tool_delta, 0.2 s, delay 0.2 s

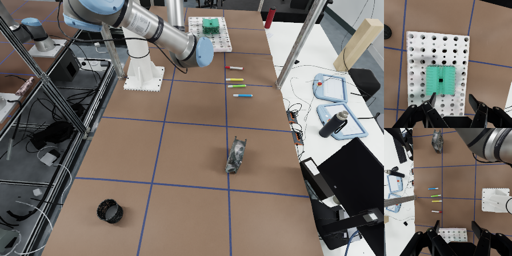R 91 472 1107, 12 99 4, -99 12 8, 87. L 218 773 1812, 8 99 -10, 100 -8 4, 88. Camera 1004, 1 82 58, 100 -1 0

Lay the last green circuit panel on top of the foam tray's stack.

done
